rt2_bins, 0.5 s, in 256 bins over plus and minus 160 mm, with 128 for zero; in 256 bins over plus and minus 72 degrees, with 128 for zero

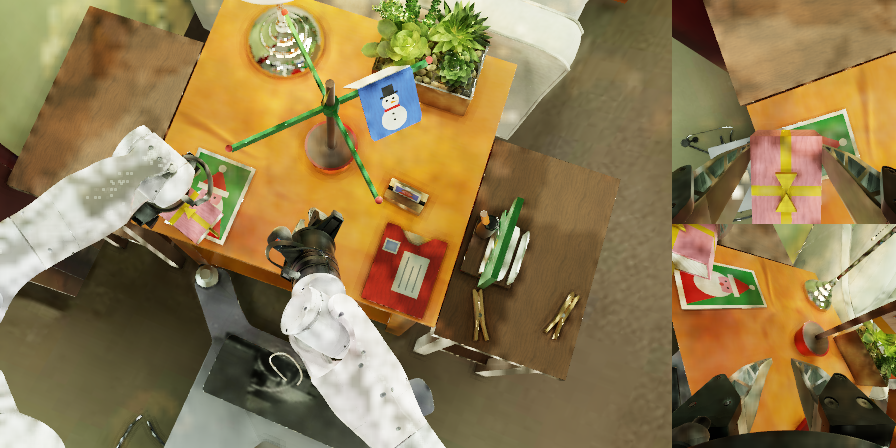R 470 94 92, 60 37 -71, 80 -34 49, 33. L 414 343 79, 4 18 -98, 97 -26 0, 72. Camera 224 -60 1336, 20 9 -98, 39 -92 0

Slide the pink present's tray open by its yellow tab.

0 101 163 133 141 143 136 179 128 129 128 128 128 128 183
